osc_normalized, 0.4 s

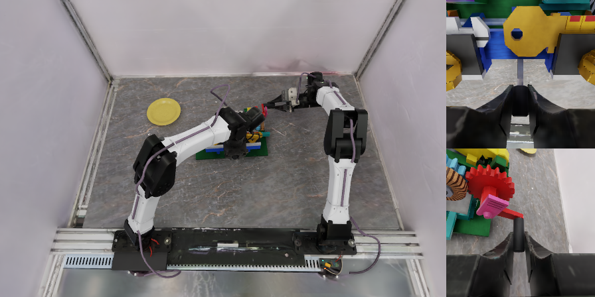R 507 -150 100, 6 97 -23, 87 6 50, 15. L 287 -6 94, 29 2 -96, 7 -100 0, 20. Camera -160 0 962, 48 4 -88, 2 -100 -3

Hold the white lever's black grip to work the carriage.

[-0.003, 0.003, 0.006, 0.001, -0.003, -0.003, 1.00, 0.000, 0.000, 0.000, 0.007, 0.003, 0.000, 1.00]
